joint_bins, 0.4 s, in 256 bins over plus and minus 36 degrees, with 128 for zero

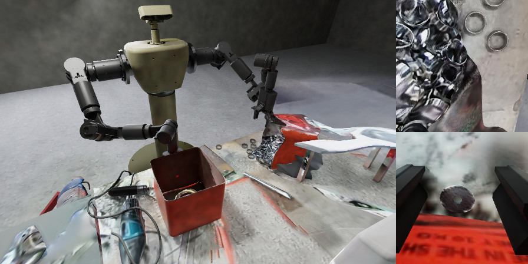R joints -38 94 34 -65 38 99 -126, 406 -107 12, 2 -1 -100, 5 100 -1, 44. L joints -135 -66 121 -112 -58 135 34, 390 430 203, -6 3 -100, -100 -4 6, 78. Camera 1097 -350 821, -73 39 -56, 47 88 0

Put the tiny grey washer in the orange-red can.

130 129 128 128 129 130 129 151 128 128 128 128 128 128 128 255
